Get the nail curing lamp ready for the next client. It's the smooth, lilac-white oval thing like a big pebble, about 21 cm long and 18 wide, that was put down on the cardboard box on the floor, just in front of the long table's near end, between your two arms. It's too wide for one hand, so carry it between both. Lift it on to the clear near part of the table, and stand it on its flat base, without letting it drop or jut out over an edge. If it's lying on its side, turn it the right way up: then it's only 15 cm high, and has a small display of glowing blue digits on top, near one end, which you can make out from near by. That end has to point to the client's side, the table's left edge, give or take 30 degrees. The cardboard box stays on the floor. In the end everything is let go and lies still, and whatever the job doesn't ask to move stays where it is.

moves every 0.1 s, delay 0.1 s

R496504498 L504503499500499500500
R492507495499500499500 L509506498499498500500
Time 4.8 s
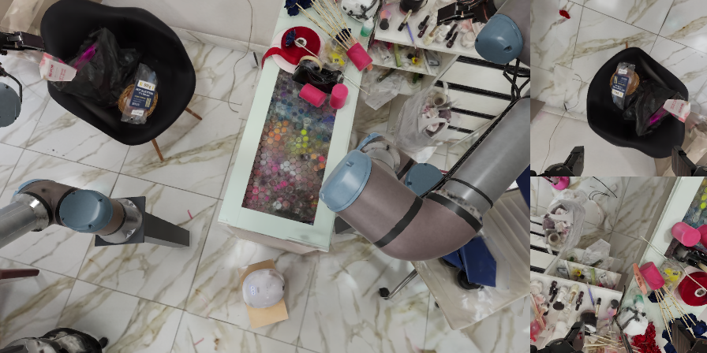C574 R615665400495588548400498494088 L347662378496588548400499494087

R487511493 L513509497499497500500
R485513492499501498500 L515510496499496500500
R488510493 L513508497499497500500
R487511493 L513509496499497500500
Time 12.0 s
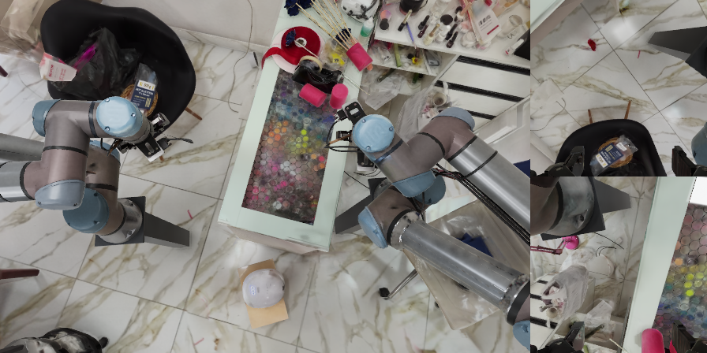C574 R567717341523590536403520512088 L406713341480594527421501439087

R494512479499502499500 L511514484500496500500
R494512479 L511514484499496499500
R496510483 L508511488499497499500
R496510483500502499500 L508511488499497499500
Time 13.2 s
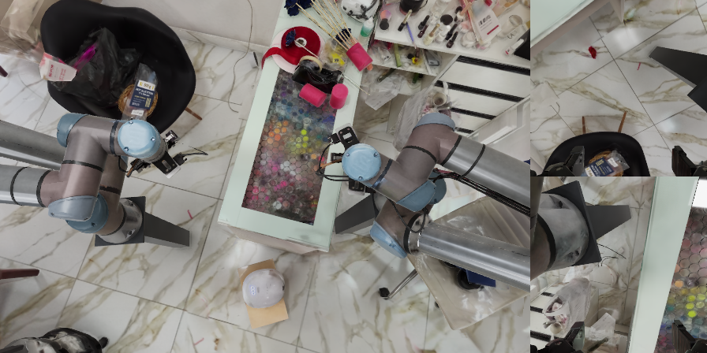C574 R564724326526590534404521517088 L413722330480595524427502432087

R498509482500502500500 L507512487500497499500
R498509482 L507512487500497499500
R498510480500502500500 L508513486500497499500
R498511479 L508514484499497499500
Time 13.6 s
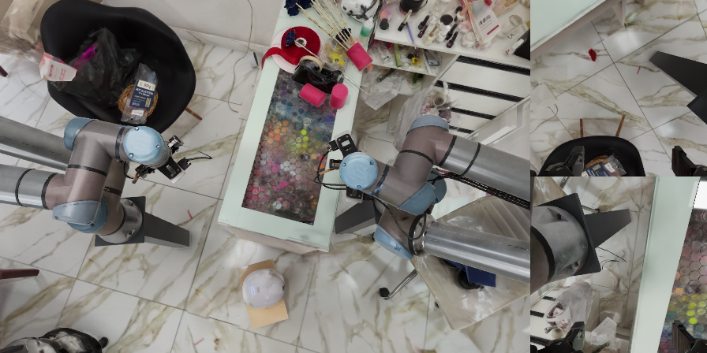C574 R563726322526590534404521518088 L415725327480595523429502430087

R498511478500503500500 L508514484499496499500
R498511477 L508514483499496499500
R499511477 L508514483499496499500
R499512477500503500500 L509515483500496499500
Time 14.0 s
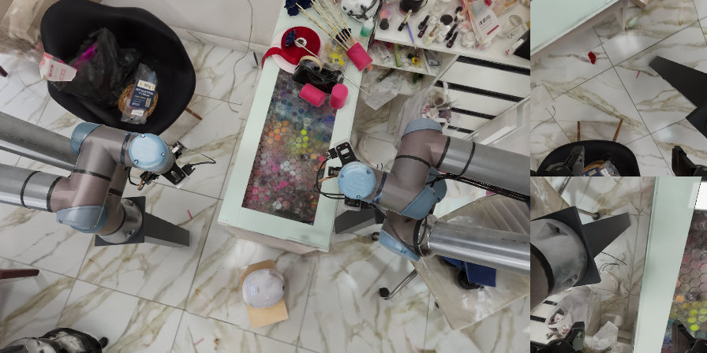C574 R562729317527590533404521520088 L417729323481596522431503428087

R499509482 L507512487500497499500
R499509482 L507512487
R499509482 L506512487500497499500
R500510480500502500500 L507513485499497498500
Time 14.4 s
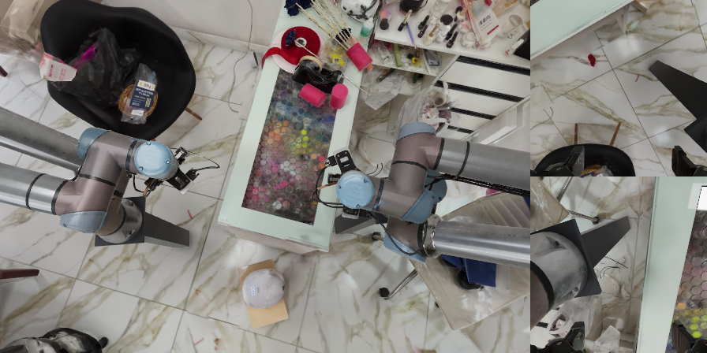C574 R562731312527590533405521522088 L419732320481596522433503426087

R500511479 L507514484499497498500
R500511478500502500500 L507514483499497498500
R500511478500503500500 L507514483499497498500
R500511477 L507514483500496499500
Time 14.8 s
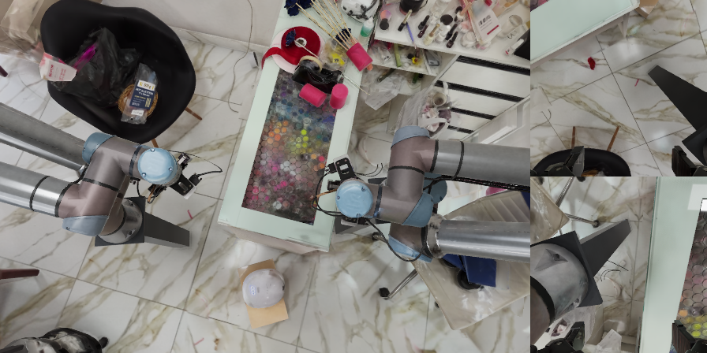C574 R562733307527590533405521523088 L421735316482596520435504424087

R500511477 L507515483500496499500
R500509482 L506512487500497499500
R500509482500502500500 L506512487500497499500
R500509482 L506512486499497499500
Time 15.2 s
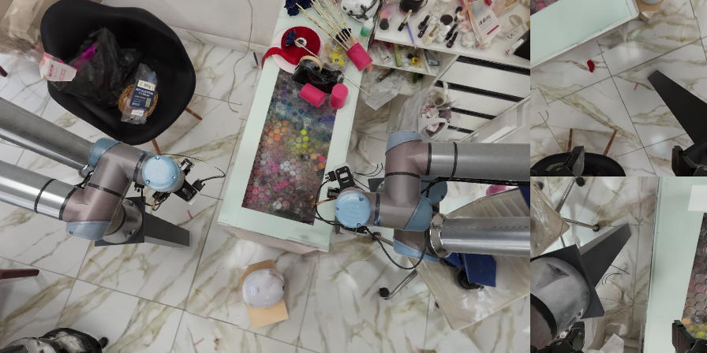C574 R562736302528590532405521525088 L423738312482596520437504423087

R500510481500503501500 L506513485499497499500
R501511479 L506514484499497498500
R501511478 L506514483499497498500
R501512478500503501500 L506515483500497498500
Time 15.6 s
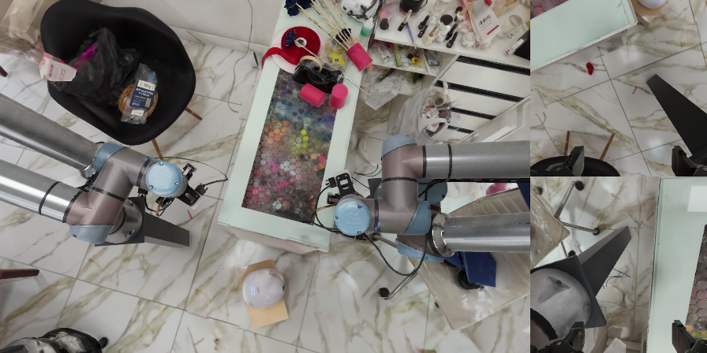C574 R562738297528591532406520526088 L424741309483597519439504421087

R501512477 L506515483500497498500
R501512477 L506515483500497499500
R501509482 L505512487
R501509483500502501500 L505512487499497499500
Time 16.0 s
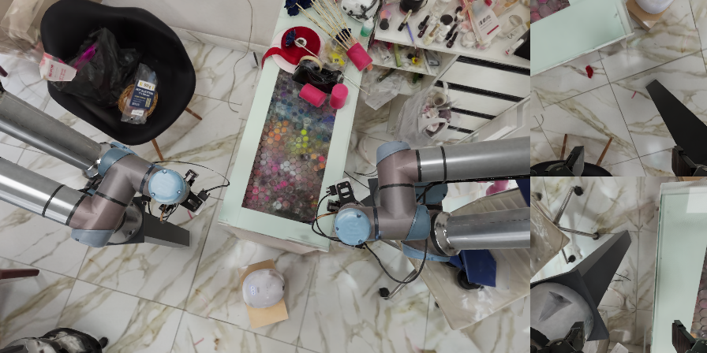C574 R562741292528591531406519528088 L426744305484597518441505419087

R501509482 L505512486499497499500
R501510481500503501500 L505513485499497498500
R501511479500503501500 L505514484499497498500
R502512479500503501500 L506515483500497498500
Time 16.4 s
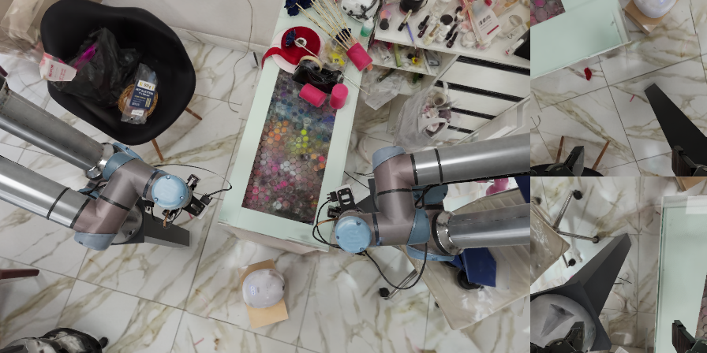C574 R563743288528591531406519530088 L427747302484597517443505418087

R502512478500503501500 L506515483500497498500
R502512478500503501500 L506515483500497498500
R502512478501503501500 L506515483500497498500
R501510483 L504512486
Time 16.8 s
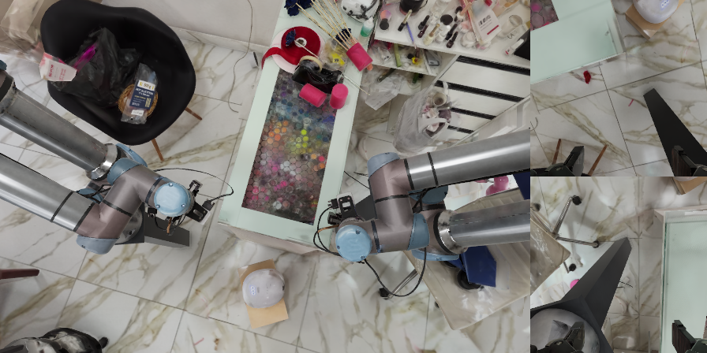C574 R563746283528591530407518532088 L429751298486598517445506417087

R501510483 L504512486499498499500
R501510483500502501500 L504513486499498499500
R501511481500502502500 L504514485499497498500
R501512480500503502500 L504515484499497498500
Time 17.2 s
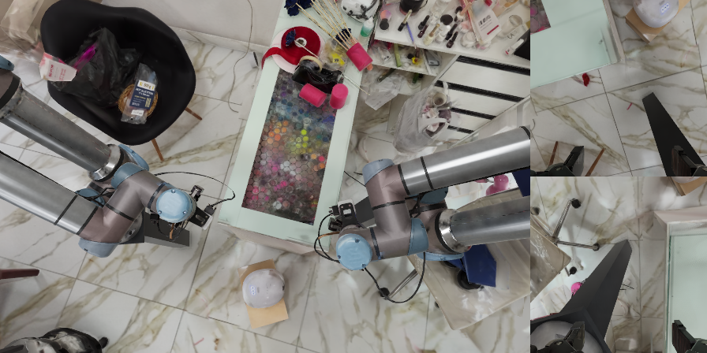C574 R564748278528591530407517534088 L430754294486598516447506416087

R502512479500503502500 L504515484499497498500
R502513479500503502500 L505515483500497498500
R502513478501503502500 L505515483500497498500
R502513478501503502500 L505515483500497498500
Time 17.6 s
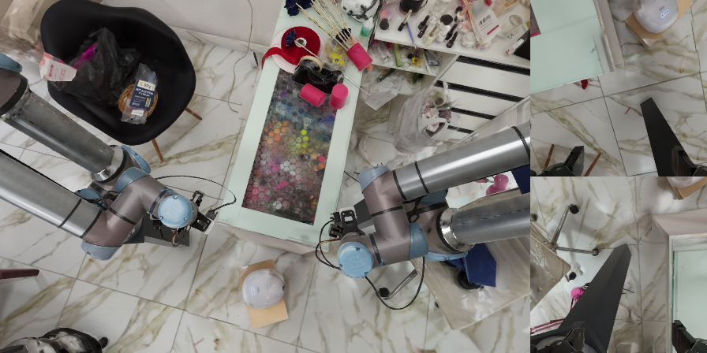C574 R564751273527592529408515536088 L431757291488598515449507414087

R502511483 L504512487
R502511483 L503512487
R501511483500502501500 L503513487499498498500
R501512482500502502500 L503514485499498498500
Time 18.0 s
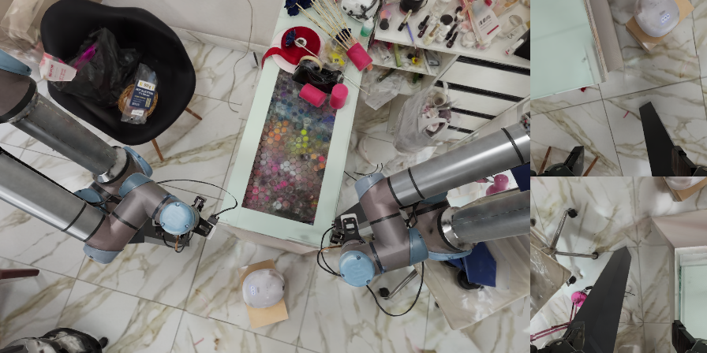C574 R565754269526592529409514538088 L432761287489598515451508413087

R501513481500503502500 L504515484499497498500
R501513480500503502500 L504516483499497498500
R501514480500503502500 L504516483499497498500
R501514480500503502500 L504516483499497498500
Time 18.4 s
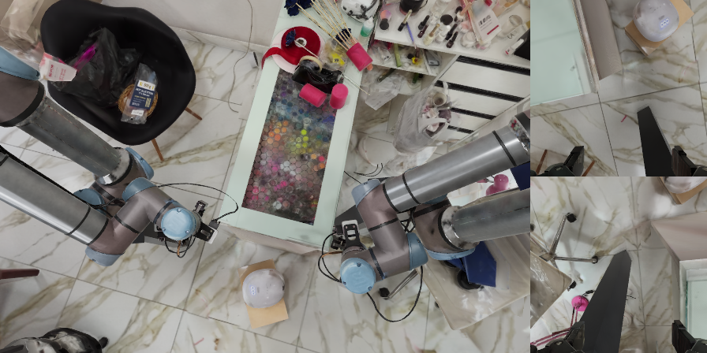C574 R565757265525592529409513540088 L433764283490599514453508412087

R501514479501503502500 L504516483500497498500
R501511484501502502500 L503512487
R501512484501502502500 L503513487500498498500
R500513484500502502500 L503513487
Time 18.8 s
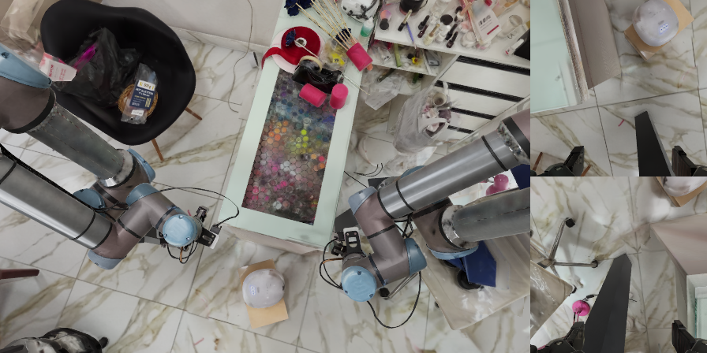C574 R566760260525593529410511542088 L434768280491599513455508411087

R500514483500503502500 L503514486499498498500
R500515482500503503500 L503516485499498498500
R500516481500503503500 L503516485499497498500
R500516481501503503500 L503517484499497498500
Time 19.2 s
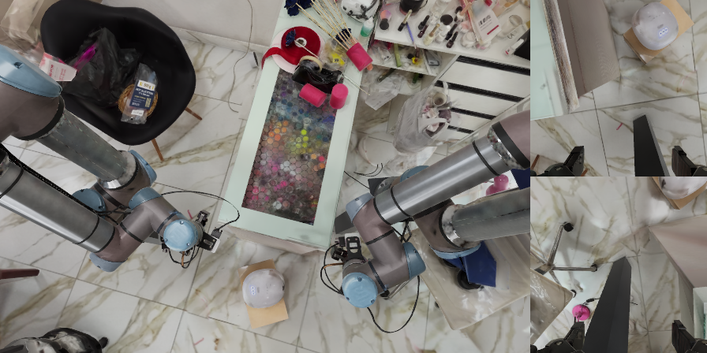C574 R566763256524593528411509544088 L435771276493599513457509410087

R501516481501503503500 L503517484499497498500
R501516481501503503500 L504517484500498497500
R500513485500503502500 L503513487
R500513486500503502500 L503513488500498498500
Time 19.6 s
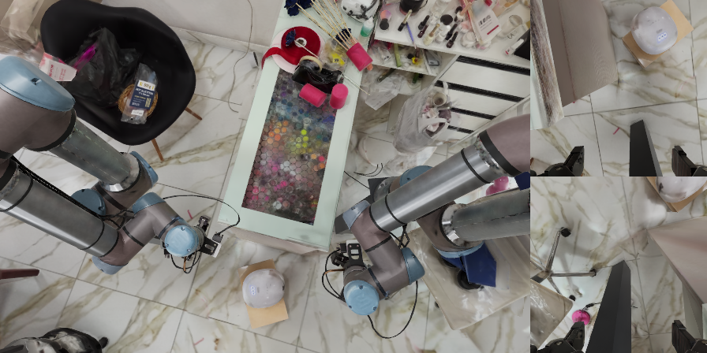C574 R566767252522593529412507546088 L436775272494599512459509409087

R500514486500503502500 L503513488
R499516485500503503500 L503515487499498498500
R499517484501503503500 L503516486499498498500
R499518483501503503500 L503517485499498497500
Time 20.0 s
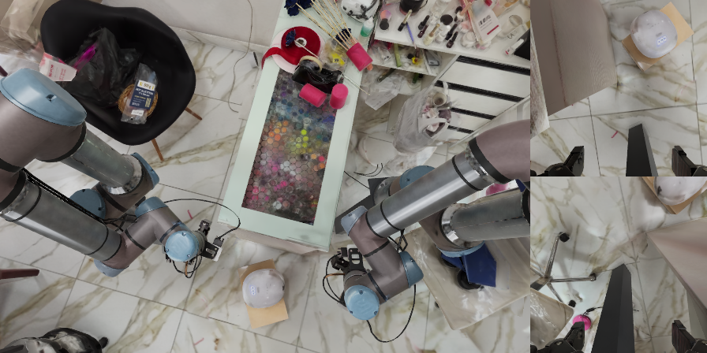C574 R566770248521594528413505548088 L437778269496599512460509409087

R499519483501503503500 L503517484499498497500
R500519483501503503500 L503517484499498497500
R500519483500503503500 L503517484500498497500
R500515487500502502500 L502513488
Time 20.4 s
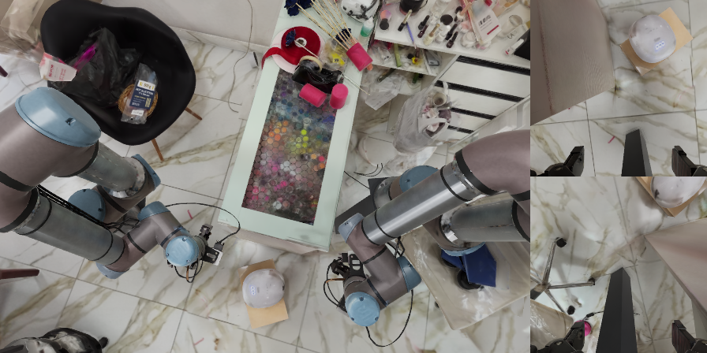C574 R566775245519594528414502551088 L438782266498599511462509408087

R499515487500502503500 L502514489500498498500
R499516488500503503500 L502514489
R498518487500503503500 L502516488499498498500
R498519486501503503500 L502517487499498498500
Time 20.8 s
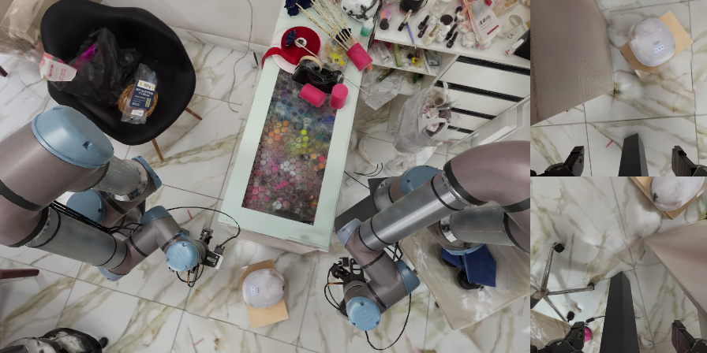C574 R566779241518594528415500552088 L438786263499599511464510407087

R498520486501503503500 L503517486499498497500
R498521486501503504500 L502518486499498497500
R498521486501503504500 L502518486499498497500
R498521486501503504500 L502518486499498497500
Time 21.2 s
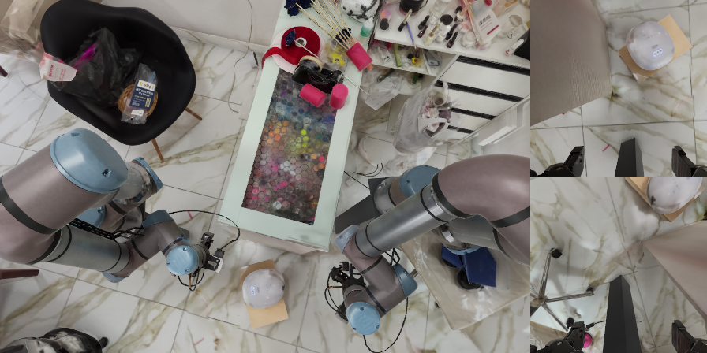C574 R566783238516595528416498554088 L439790259501599510466510407087

R498516489500503503500 L502514489
R498516490500503503500 L502514489
R498517490500503503500 L502514489500498498500
R497519489500503503500 L502516488500498498500
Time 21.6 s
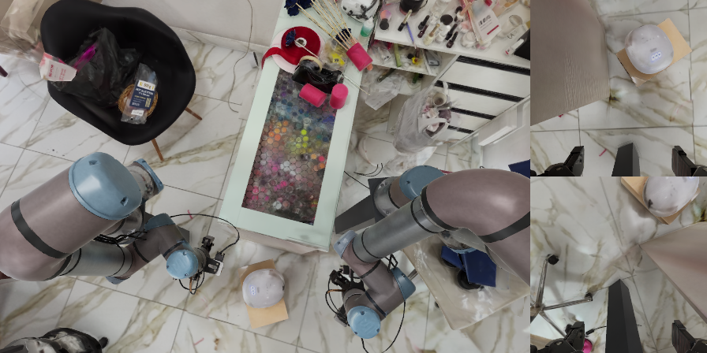C574 R566788235514595528418495557088 L439794257503599510467510406087

R497521489501503504500 L502517487499498497500
R497522489501503504500 L503518487499498497500
R497522489501503504500 L503518487499498497500
R497522488501503504500 L503518487499498497500
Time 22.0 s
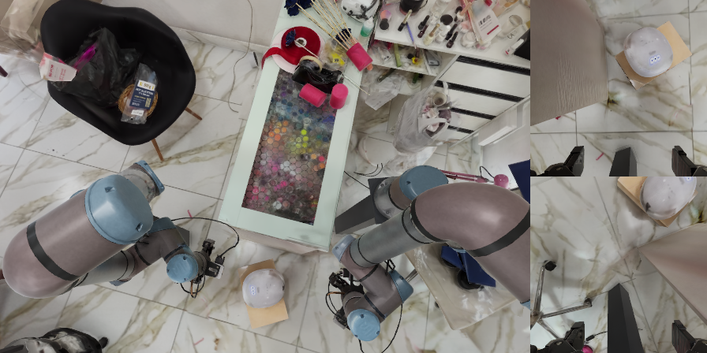C574 R565792233512595528419493559088 L440798254505599509469510406087

R497522488501504504500 L502518486499498497500
R497517491500503503500 L502514489
R497518491500503503500 L502515489
R497518492500503503500 L502516490499499498500
